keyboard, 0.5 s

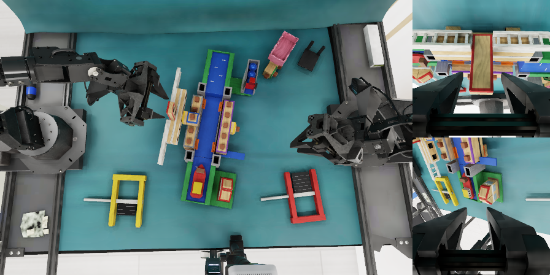R 208 566 99, -62 79 3, 74 60 -30, 23. L -119 646 219, 50 86 -10, 17 2 99, 47. Camera 800, 0 98 21, 100 0 0

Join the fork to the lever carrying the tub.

R> a22 f31 w120 k2 e32 l14 x1 L> z2
